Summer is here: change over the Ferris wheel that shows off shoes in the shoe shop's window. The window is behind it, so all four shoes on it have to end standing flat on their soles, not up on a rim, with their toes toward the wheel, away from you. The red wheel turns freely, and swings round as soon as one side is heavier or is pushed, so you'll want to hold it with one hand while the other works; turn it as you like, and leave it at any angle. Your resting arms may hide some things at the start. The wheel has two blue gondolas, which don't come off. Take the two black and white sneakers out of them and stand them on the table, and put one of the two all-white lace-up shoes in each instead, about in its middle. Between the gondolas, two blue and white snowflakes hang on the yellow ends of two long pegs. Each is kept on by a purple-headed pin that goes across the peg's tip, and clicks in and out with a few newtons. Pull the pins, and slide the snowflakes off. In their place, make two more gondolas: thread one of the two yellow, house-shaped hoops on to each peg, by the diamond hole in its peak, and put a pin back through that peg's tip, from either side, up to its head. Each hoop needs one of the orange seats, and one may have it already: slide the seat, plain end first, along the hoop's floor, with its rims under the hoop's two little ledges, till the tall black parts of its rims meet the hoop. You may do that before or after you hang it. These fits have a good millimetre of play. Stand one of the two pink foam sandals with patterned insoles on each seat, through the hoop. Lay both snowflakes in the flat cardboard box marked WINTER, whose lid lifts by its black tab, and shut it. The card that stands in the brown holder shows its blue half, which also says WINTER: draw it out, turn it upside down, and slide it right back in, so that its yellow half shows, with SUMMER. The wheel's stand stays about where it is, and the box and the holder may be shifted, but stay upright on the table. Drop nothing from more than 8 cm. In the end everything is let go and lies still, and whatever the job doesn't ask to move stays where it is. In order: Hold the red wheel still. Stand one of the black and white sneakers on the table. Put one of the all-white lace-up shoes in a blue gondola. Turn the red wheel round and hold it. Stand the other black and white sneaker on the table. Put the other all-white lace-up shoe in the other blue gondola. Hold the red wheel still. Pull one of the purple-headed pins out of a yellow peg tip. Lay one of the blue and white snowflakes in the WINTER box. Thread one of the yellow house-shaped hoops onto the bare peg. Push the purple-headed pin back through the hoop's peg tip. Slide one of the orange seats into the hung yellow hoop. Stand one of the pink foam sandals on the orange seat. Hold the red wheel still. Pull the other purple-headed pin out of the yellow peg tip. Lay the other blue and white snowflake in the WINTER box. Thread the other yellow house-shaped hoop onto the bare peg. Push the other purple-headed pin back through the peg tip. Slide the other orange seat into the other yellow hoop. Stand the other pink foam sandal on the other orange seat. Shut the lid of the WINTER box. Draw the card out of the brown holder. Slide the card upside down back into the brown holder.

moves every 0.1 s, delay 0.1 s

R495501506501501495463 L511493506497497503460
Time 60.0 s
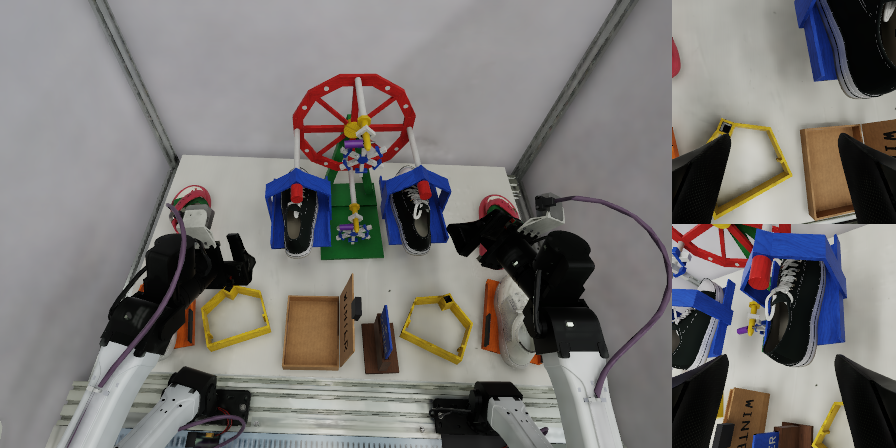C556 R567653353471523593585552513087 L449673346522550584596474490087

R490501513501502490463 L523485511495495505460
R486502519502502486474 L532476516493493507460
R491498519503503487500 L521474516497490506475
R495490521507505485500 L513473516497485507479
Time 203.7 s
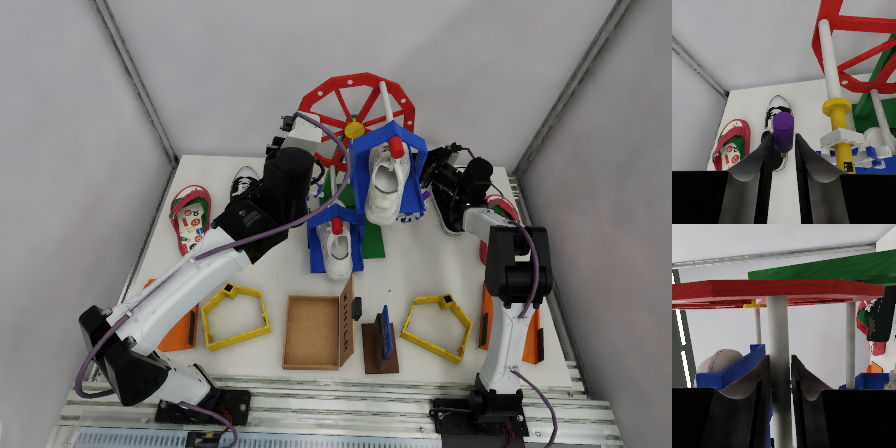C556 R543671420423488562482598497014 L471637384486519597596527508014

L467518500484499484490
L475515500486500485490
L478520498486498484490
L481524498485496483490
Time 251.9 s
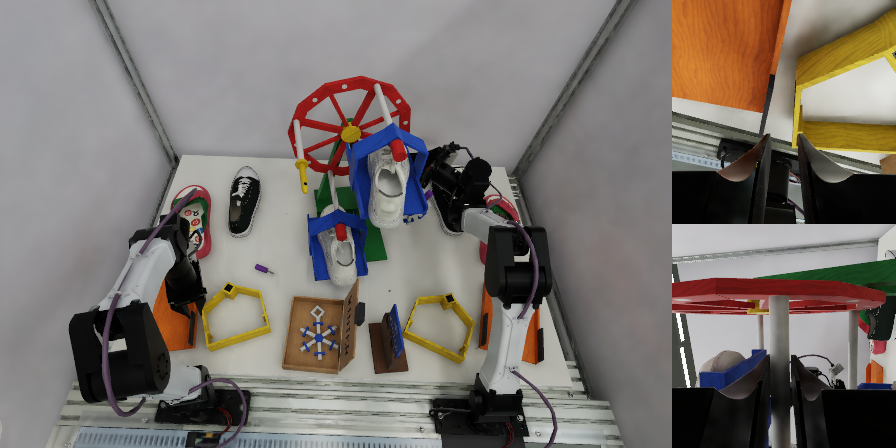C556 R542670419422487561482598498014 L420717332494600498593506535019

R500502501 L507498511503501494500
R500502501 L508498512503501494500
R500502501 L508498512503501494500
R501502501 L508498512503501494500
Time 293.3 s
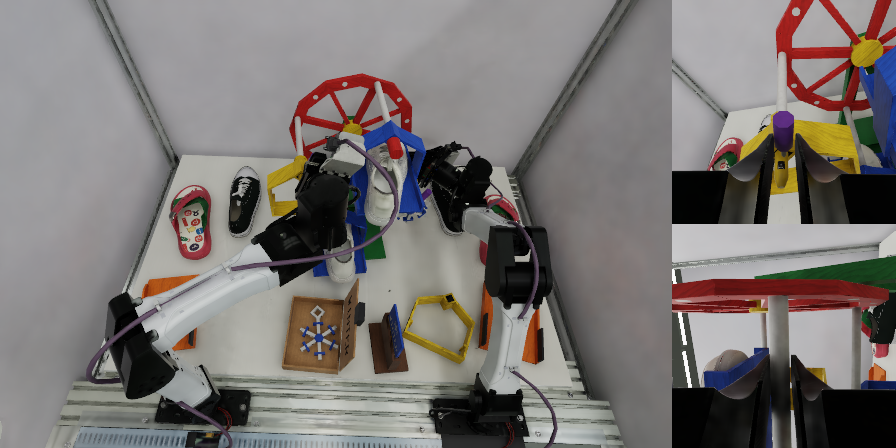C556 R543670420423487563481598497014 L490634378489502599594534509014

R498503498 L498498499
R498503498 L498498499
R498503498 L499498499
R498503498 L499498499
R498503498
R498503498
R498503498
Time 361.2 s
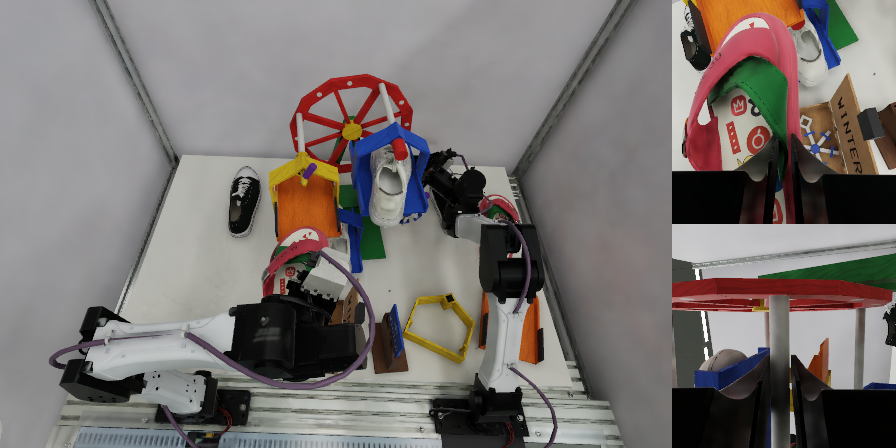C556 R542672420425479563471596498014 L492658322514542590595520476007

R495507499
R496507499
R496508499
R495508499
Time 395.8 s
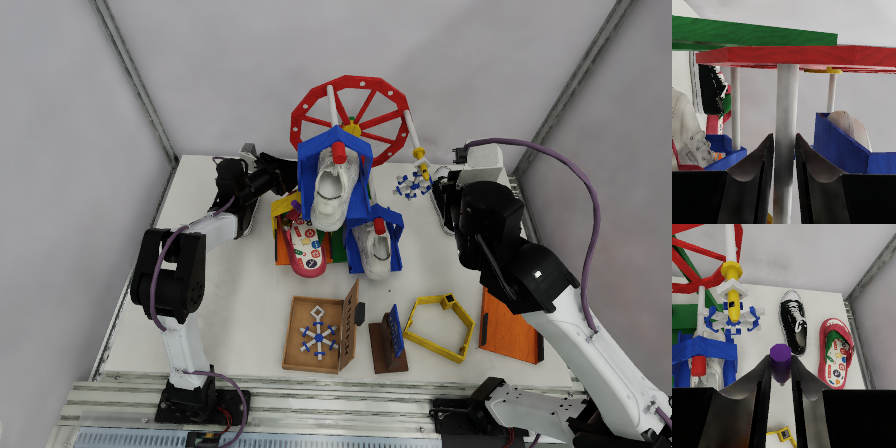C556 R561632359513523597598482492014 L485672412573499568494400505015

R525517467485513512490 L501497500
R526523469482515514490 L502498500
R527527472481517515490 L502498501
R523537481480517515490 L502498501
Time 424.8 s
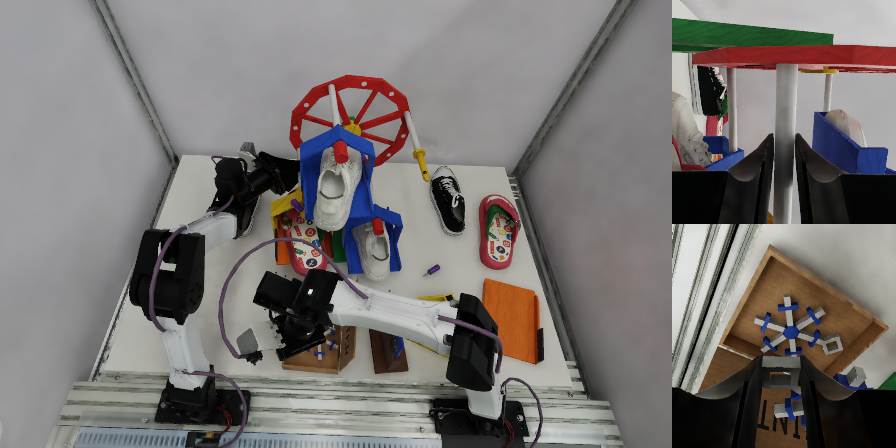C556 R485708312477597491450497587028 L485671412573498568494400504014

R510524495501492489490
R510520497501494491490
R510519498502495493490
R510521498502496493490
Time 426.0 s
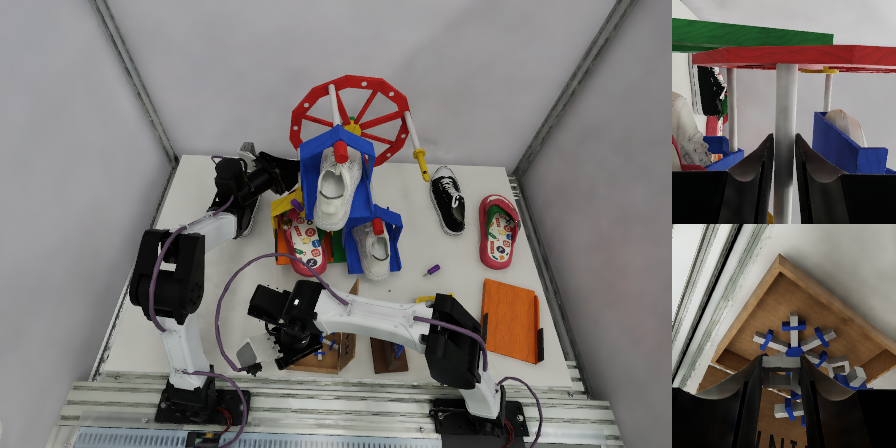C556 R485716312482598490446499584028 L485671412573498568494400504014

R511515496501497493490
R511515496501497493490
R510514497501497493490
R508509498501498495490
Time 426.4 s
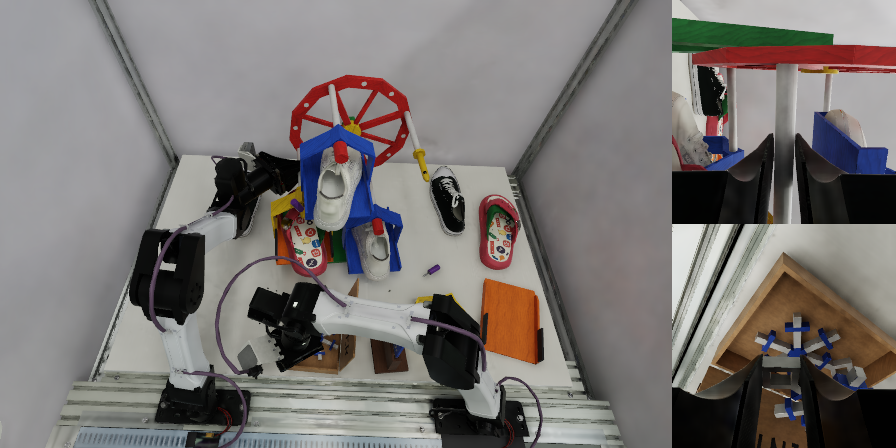C556 R486719311486598490445501583028 L485671412573498568494400504014

R505503500500499497490
R505499500
R503498500
R503498500
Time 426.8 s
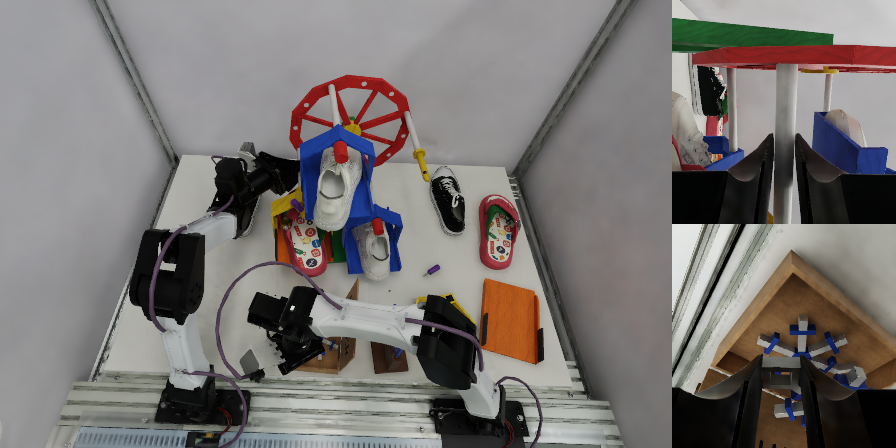C556 R487721311488599490444501583028 L485671412573498568494400504014

R502498500
R501498500
R500498500
R499498500
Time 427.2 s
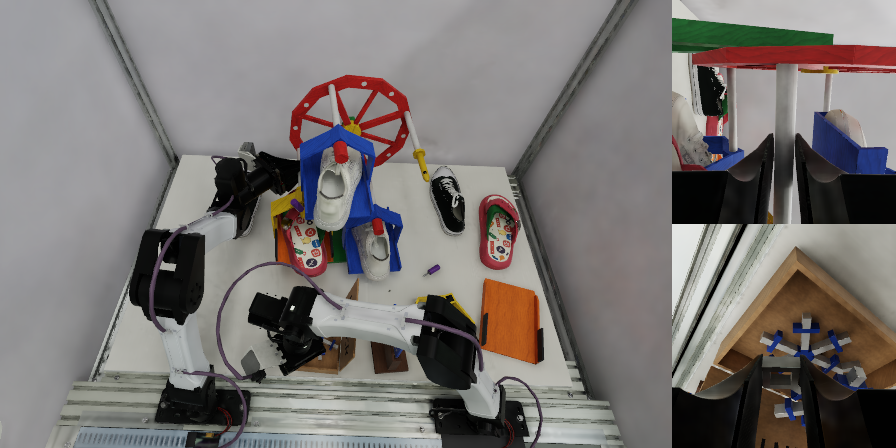C556 R488721311489599490444502583028 L485671412573498568494400504014

R499498500
R499498501
R499498501
R499498500
R499498500
R499498500
R499498500
R499498500
R499498500
R499498500
R497501500
R496503501
R496504502
R495507503
R493509503
R493510503
R492513503
R492516503
R492515503
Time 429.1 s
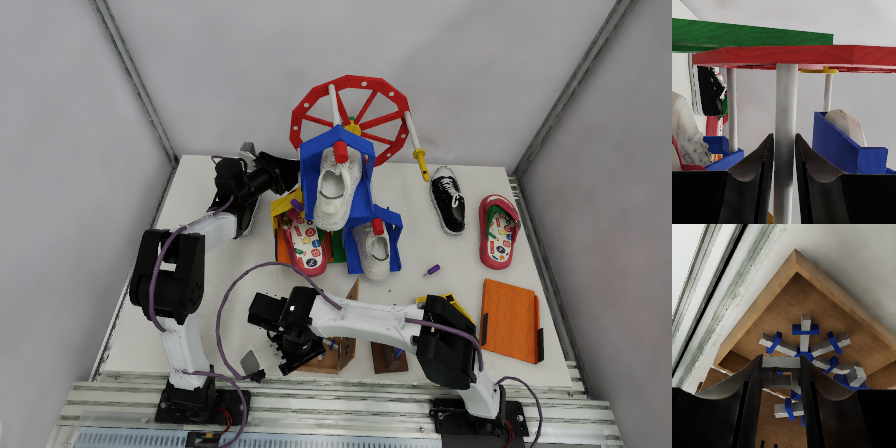C556 R487722311488599490444502583028 L485671412573498568494400504014

R494516503
R495517503
R496516503
R497519502
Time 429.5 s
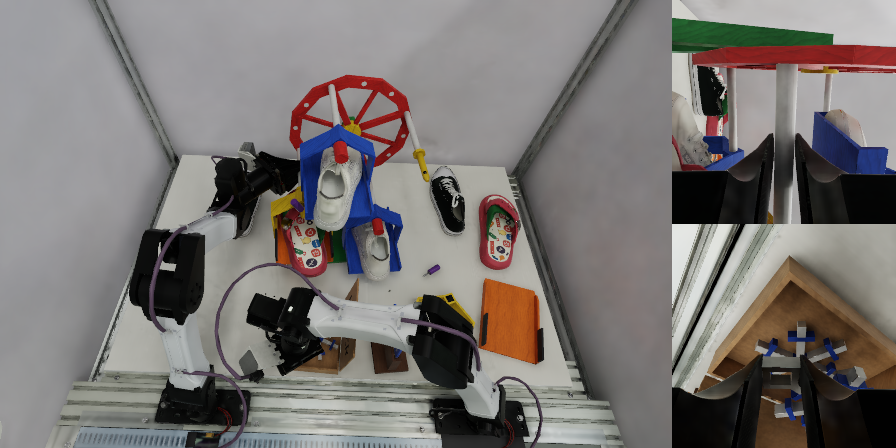C556 R486723311487599490444501583028 L485671412573498568494400504014

R499522501
R501522501
R501523501
R500522501
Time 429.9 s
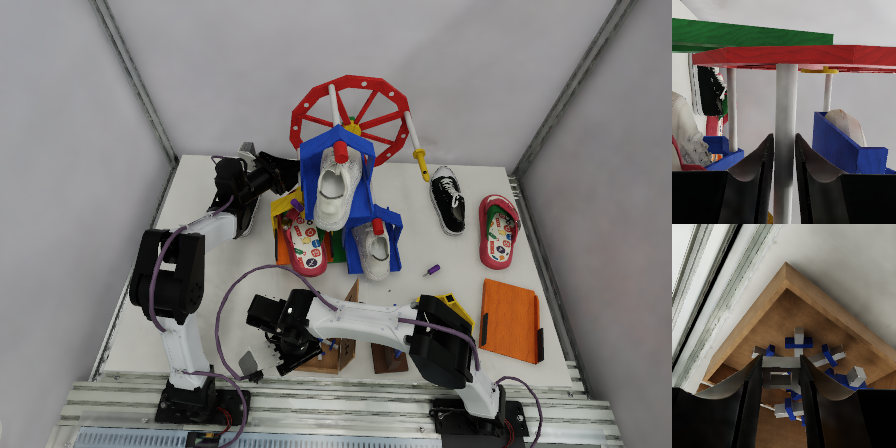C556 R485725311487599490444501583028 L485671412573498568494400504014

R500521501
R500519501
R501516501
R501514501
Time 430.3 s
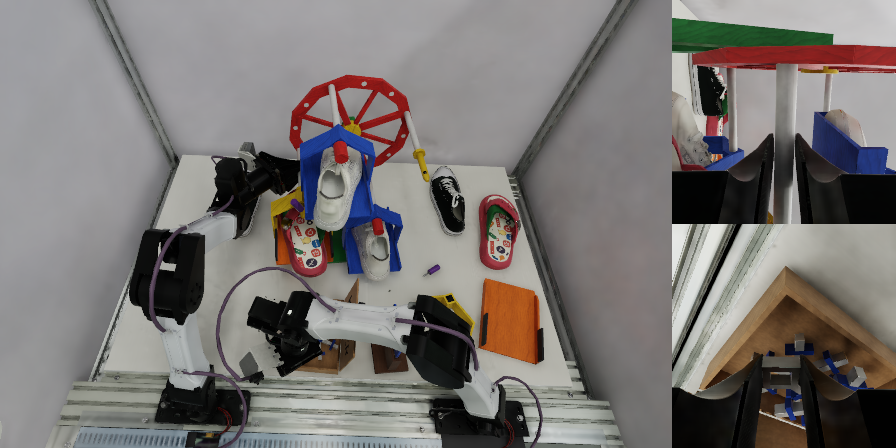C556 R485727311487599490444501583028 L485671412573498568494400504014

R501514501
R501514501
R502513501
R501508501
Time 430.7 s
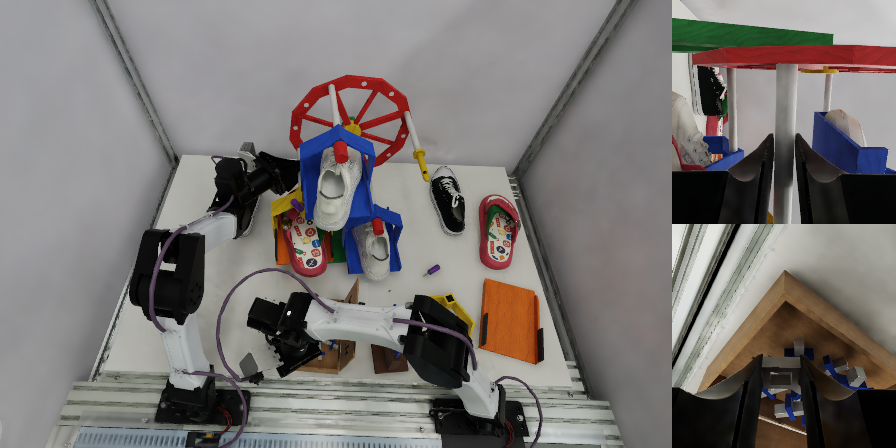C556 R485730311488599490444502583028 L485671412573498568494400504014

R500503501
R500502501
R500502501
R500502501
R500502501
R500502500
R500500500
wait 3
R500500500500500500514
R500499500500500500513
R500490500500500500512
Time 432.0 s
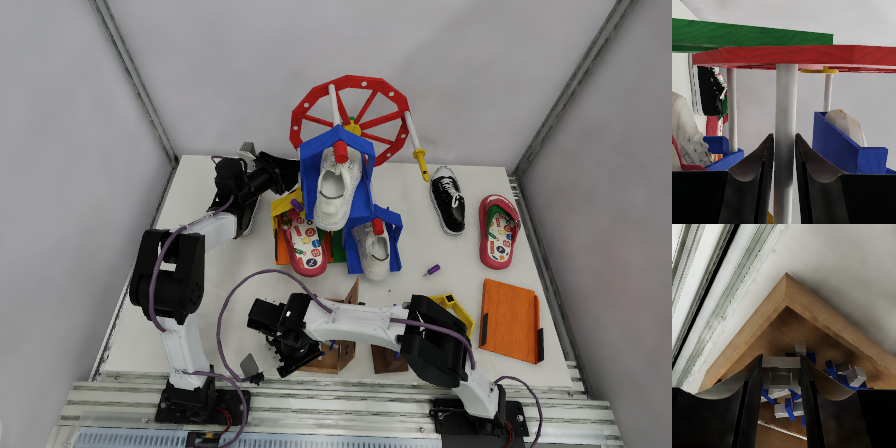C556 R486729311488599489444503583038 L485671412573498568494400504014

R499482501
R499467501
R499453501
R502443502501504501500
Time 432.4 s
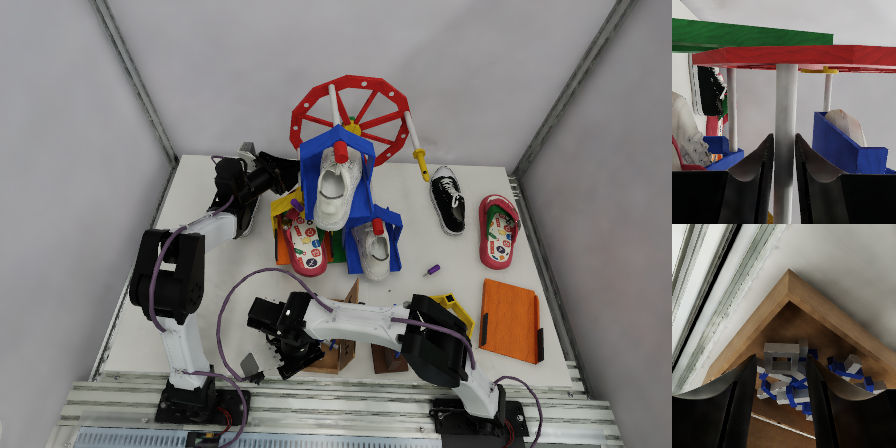C556 R485726312488599489444503583039 L485671412573498568494400504014

R508441501501507501500
R518442501500513501500
R523438501501519502500
R524434502502525505500
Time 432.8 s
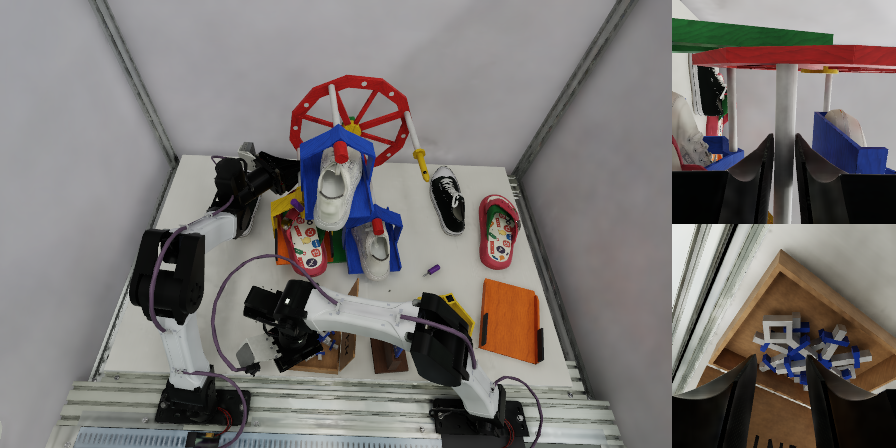C556 R487717313489599489450504587039 L485671412573498568494400504014

R525433503503528506500
R526436503503531506500
R528442504502532505500
R530446503502532504500
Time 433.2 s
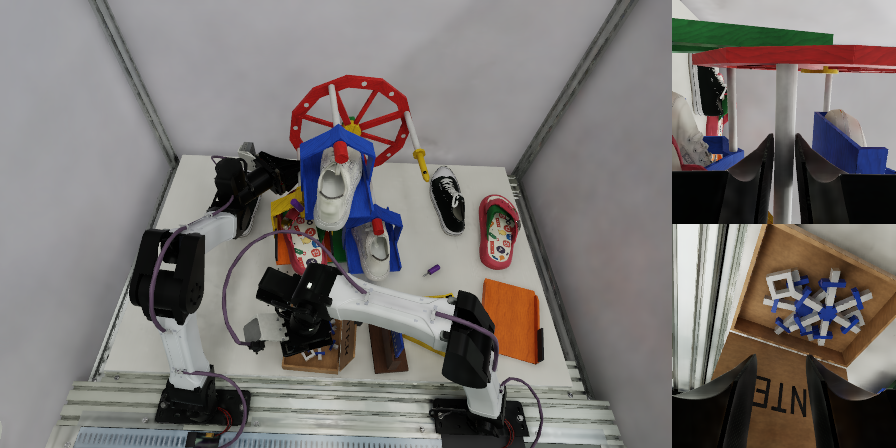C556 R493703315481598494474501596039 L485671412573498568494400504014

R531447503502532504500
R531447502502532504500
R531446502502533505500
R531445503502533505500
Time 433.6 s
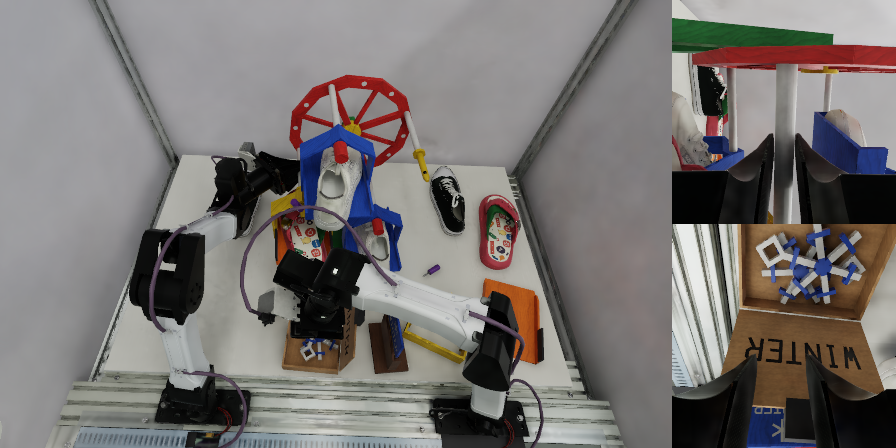C556 R500693316479598500502501600039 L485671412573498568494400504014

R530444503503533506500
R532447503503533506500
R534452502503533505500
R538460502502533504500
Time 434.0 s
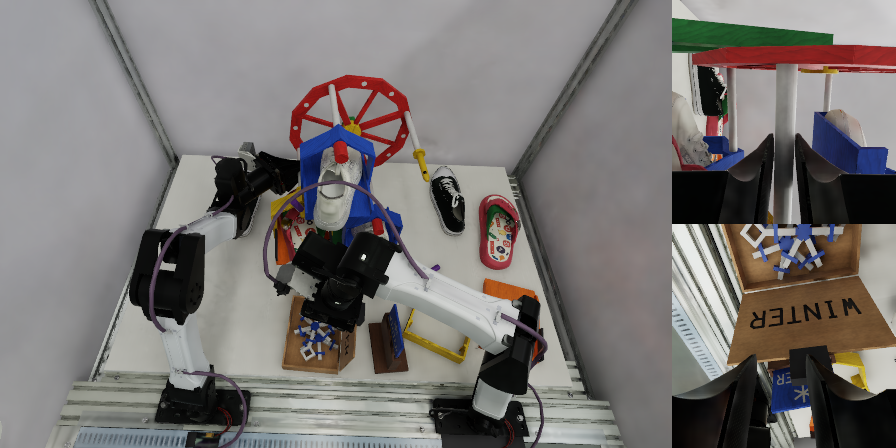C556 R507683318477597506530501595039 L485671412573498568494400504014

R540466503502533504500
R543476503502532503500
R547485502502532502500
R550497501501532500500
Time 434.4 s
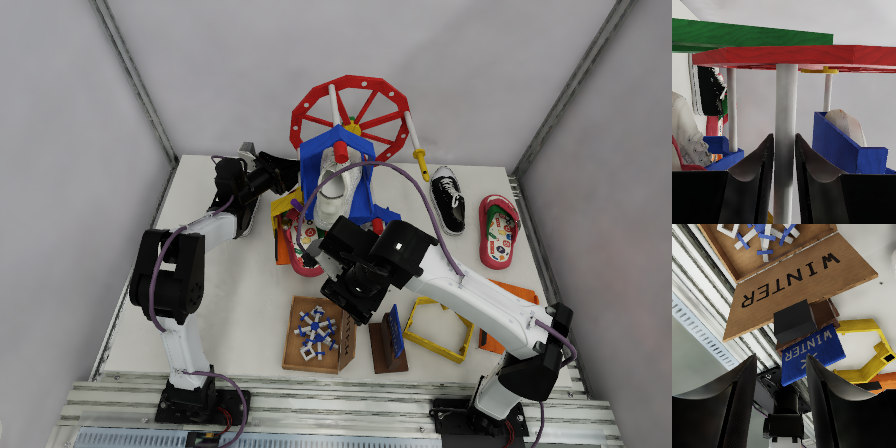C556 R518678320477596513556502583039 L485671412573498568494400504014

R549504502501531500500
R534502503502524501500
R531503505503523502500
R529505507504523503500
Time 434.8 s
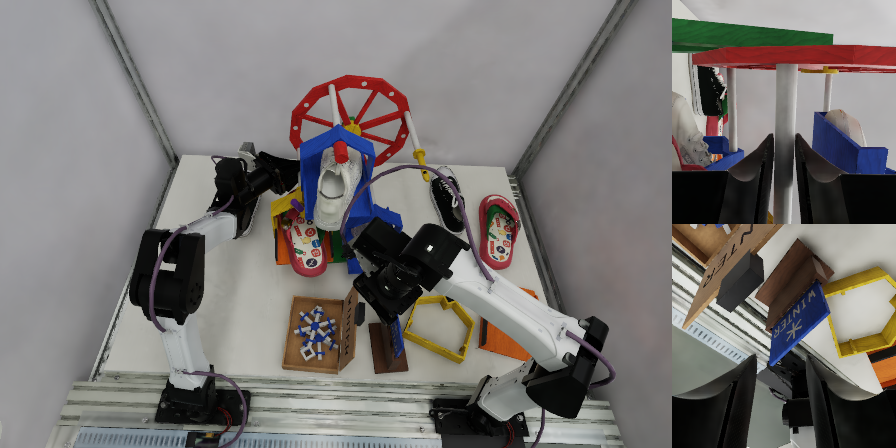C556 R531682320484598515575502566039 L485671412573498568494400504014

R528506505504520502500
R532506506504522502500
R532506507505522503500
R528506506504519502500
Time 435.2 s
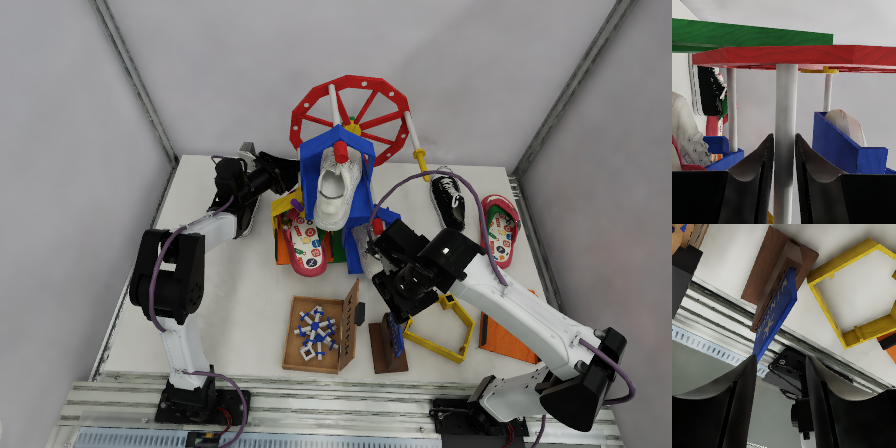C556 R540688321488598516587503550039 L485671412573498568494400504014

R531507507504521502500
R530508508504522502500
R527508506504519501500
R530508506504521501500
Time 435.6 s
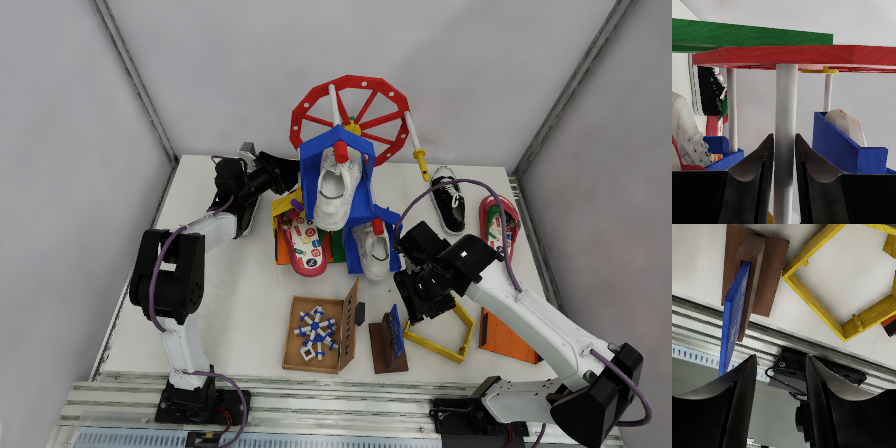C556 R551694322492598516595503531039 L485671412573498568494400504014

R531509507504521500500
R528508506504519500500
R531509507503520500500
R532511507504520499500
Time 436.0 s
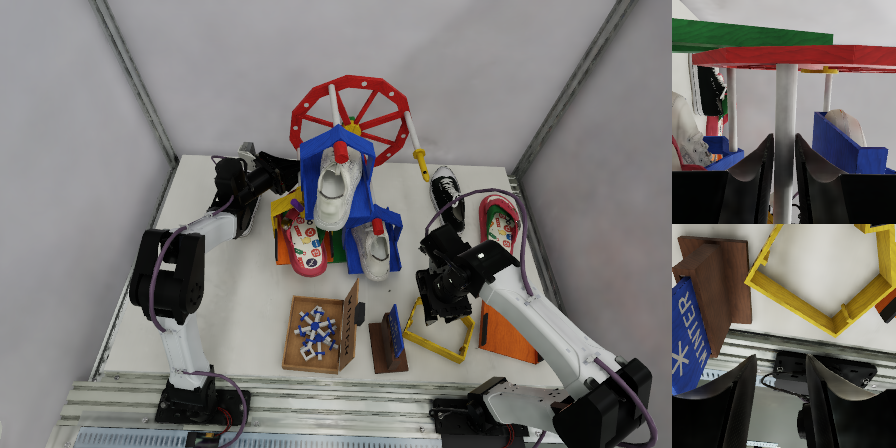C556 R560699324495599516599503513039 L485671412573498568494400504014

R528509506504518499500
R530510506503520499500
R531510508504520499500
R528509507504518499500
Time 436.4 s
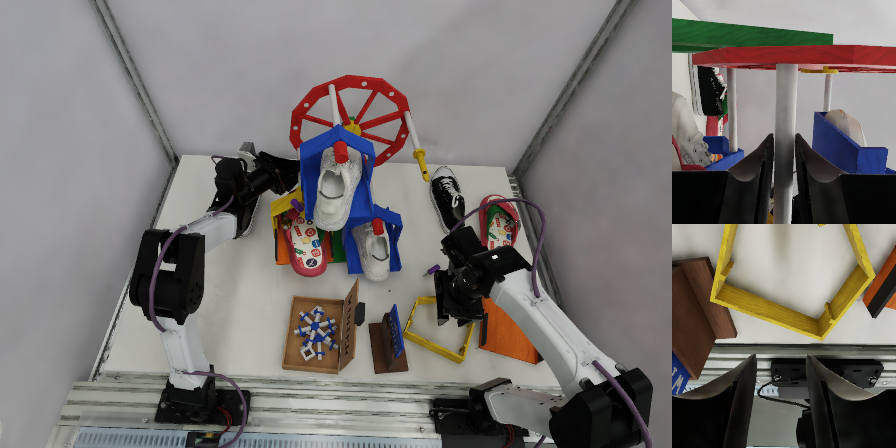C556 R569705325499599515600502493039 L485671412573498568494400504014

R530510506503518499500
R527508507504517498500
R526509507504516498500
R519504506503512498500
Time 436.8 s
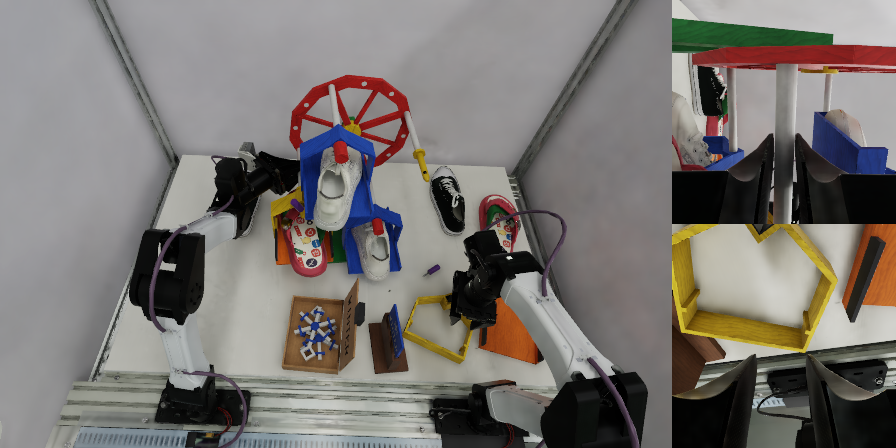C556 R579710325502599513597502474039 L485671412573498568494400504014

R516503506503510498500
R514502505503509498500
R515504504502509497500
R514504502501508497500
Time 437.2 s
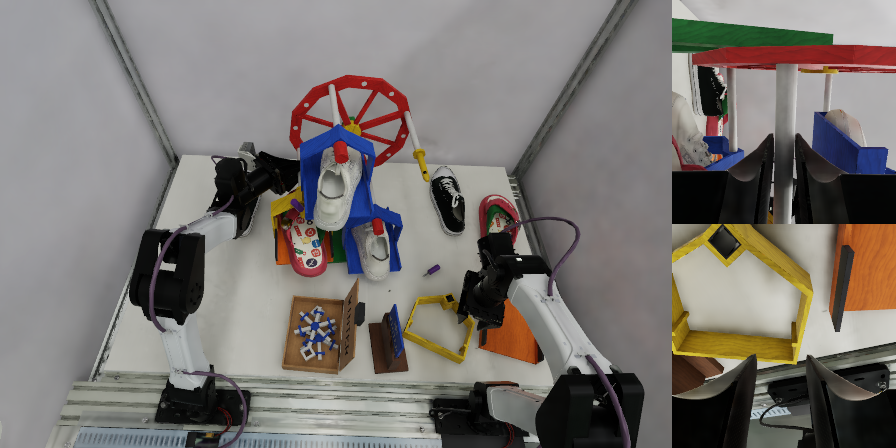C556 R583712326503599514594502465039 L485671412573498568494400504014

R512502503501507497500
R512502503501507497500
R512501503501507497500
R511501502501506497500
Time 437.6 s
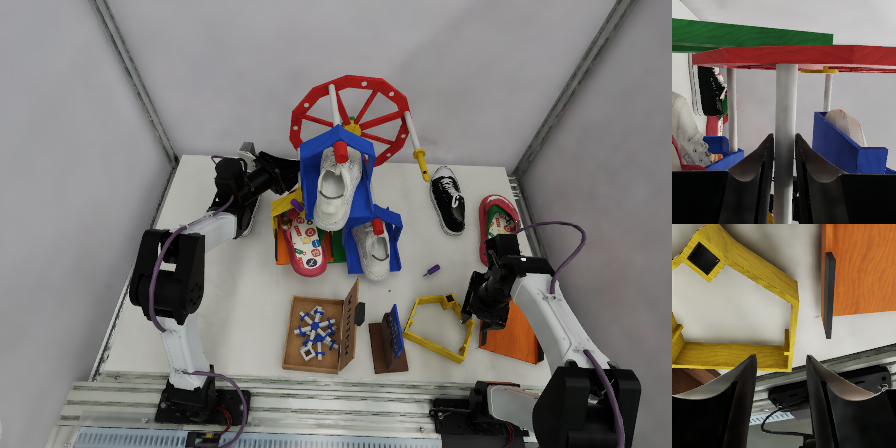C556 R586714327504599513592502460039 L485671412573498568494400504014

R510501502501506497500
R508499501501504497500
R506498501501503497500
R504497500501502497500
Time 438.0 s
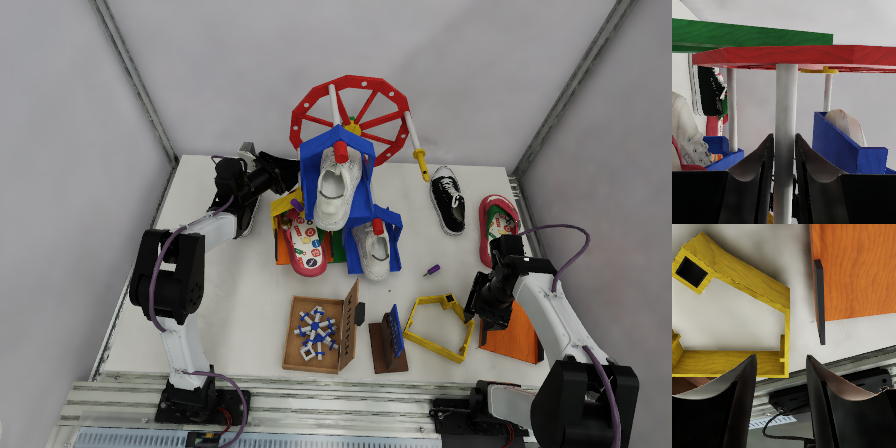C556 R587715327504599513590502457039 L485671412573498568494400504014

R503497500501502497500
R503496500501502497500
R503496500501502497500
R503496500501502497500
R503496500
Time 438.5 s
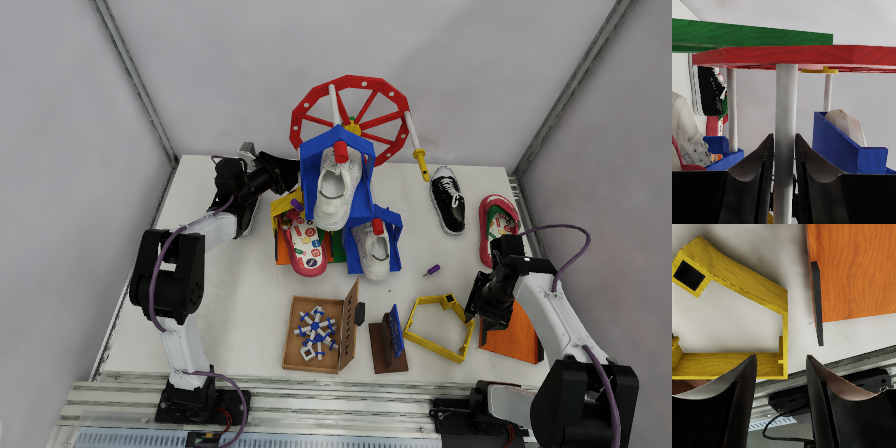C556 R588715328506599513590501456039 L485671412573498568494400504014

R502496500
R501497500
R500497499
R499498499
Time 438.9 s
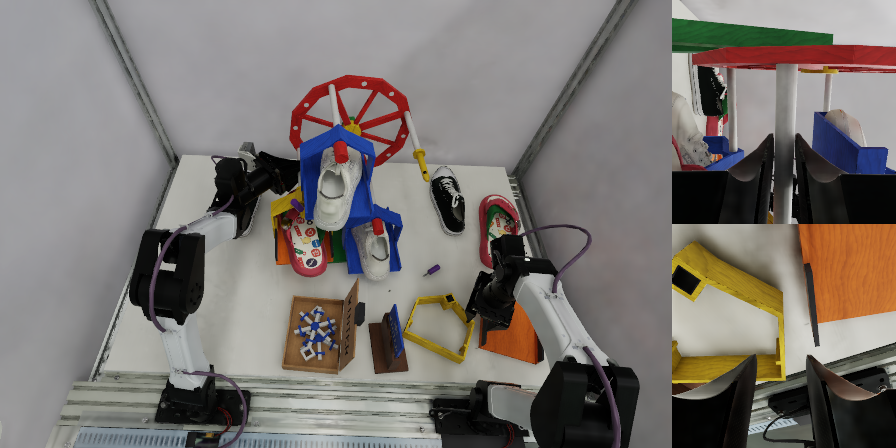C556 R589715328507599514589500455039 L485671412573498568494400504014

R499498499
hold
hold
hold
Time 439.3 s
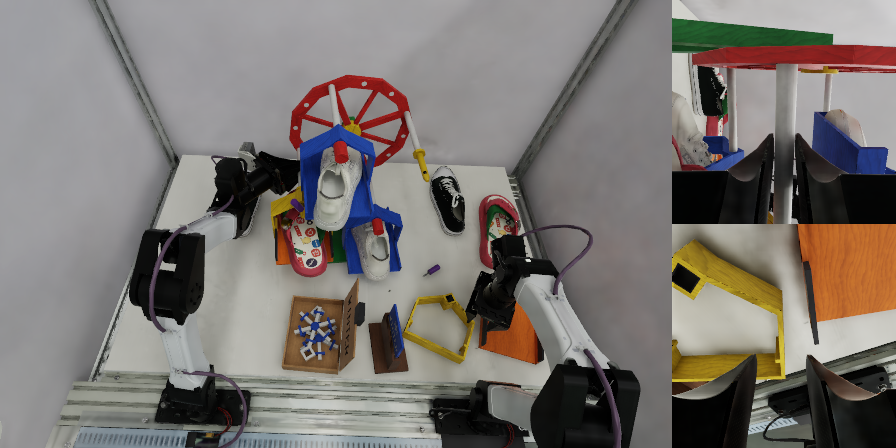C556 R589714327507599514589500455039 L485671412573498568494400504014

hold
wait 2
R496510496501499501491
R494520490501498502491
R494520490501498502493
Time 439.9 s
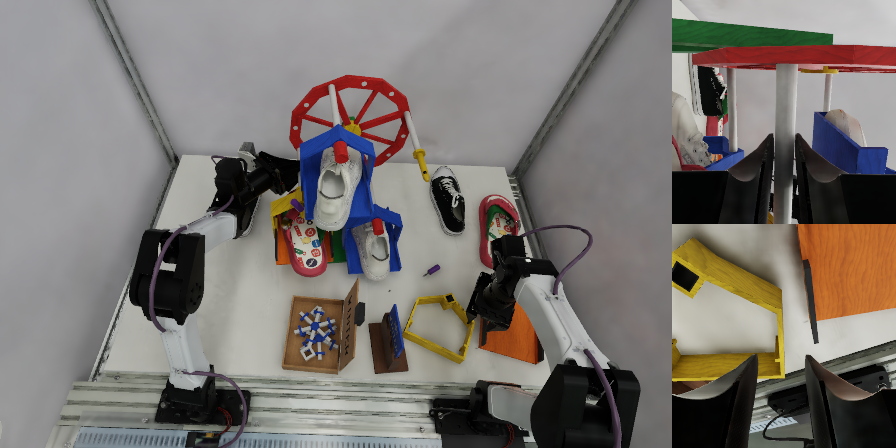C556 R588716326507599514589500455031 L485671412573498568494400504014

R493524489
R493523495502498502500
R492524495502498502500
R494523498
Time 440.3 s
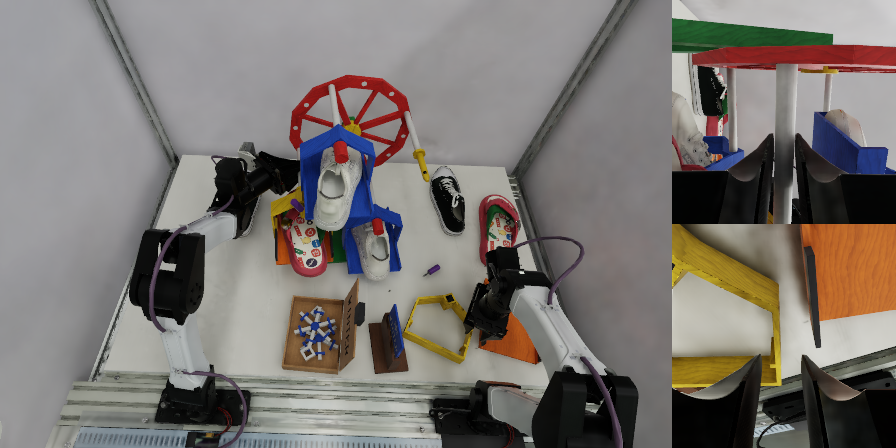C556 R587722322507599512590499457031 L485671412573498568494400504014

R496520503503500502500
R497518505503500502500
R497515503
R498515502
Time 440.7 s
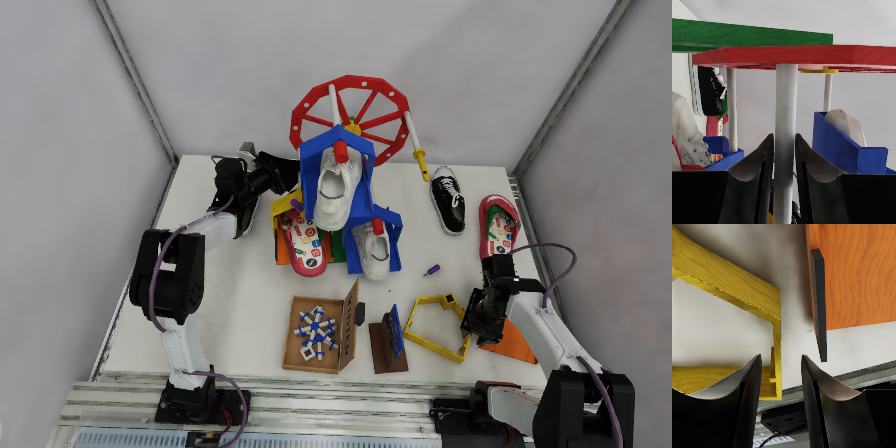C556 R587725323507599515590500457031 L485671412573498568494400504014

R498516501
R498517500
R498518500
R498515500
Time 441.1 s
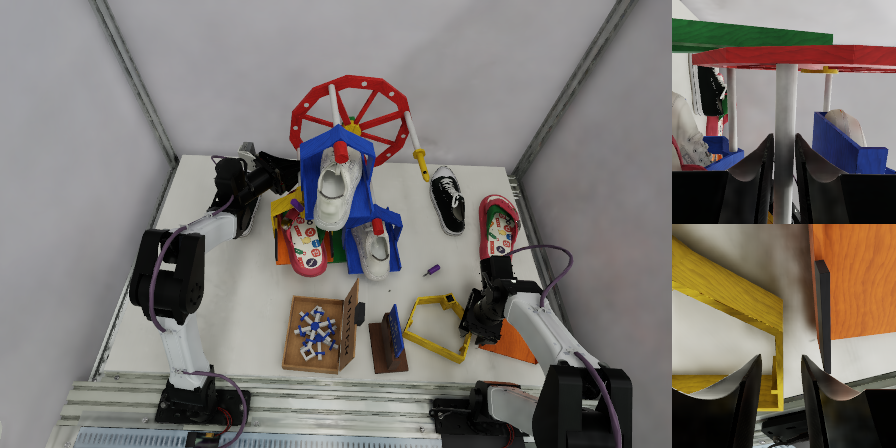C556 R587728323506599515590501457031 L485671412573498568494400504014

R498513500
R498510499
R498509498
R498509497
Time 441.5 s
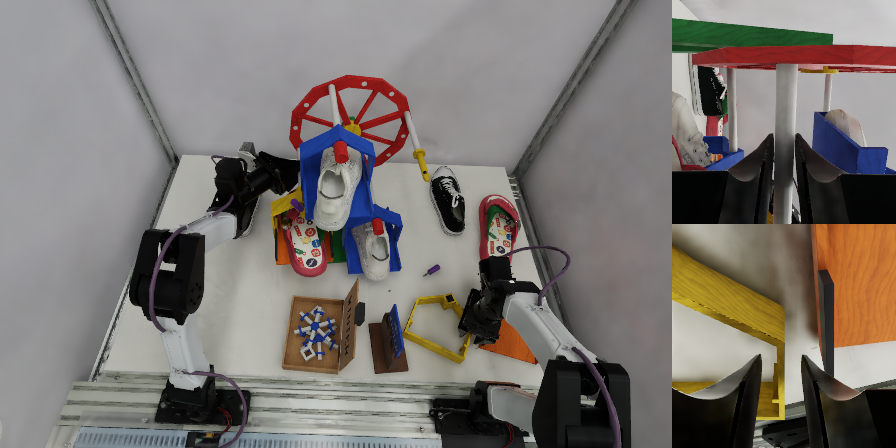C556 R587729324507599516590501457031 L485671412573498568494400504014

R498508497
R498507497
R499504499
hold
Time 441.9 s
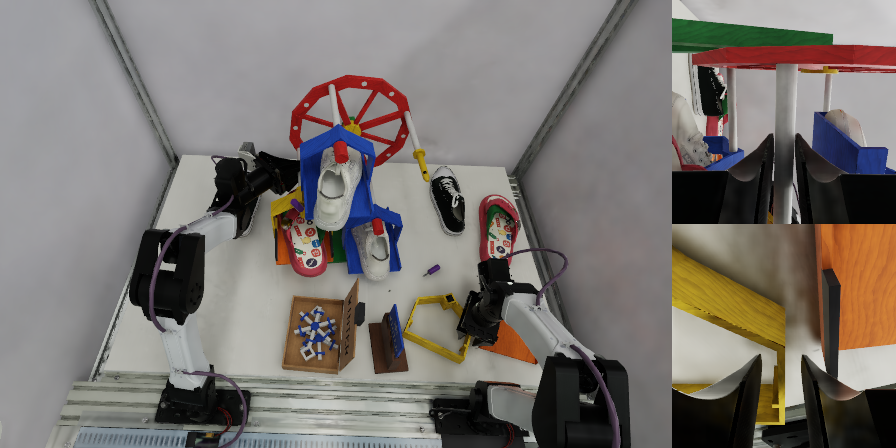C556 R586731323505599515590502457031 L485671412573498568494400504014

hold
hold
hold
hold
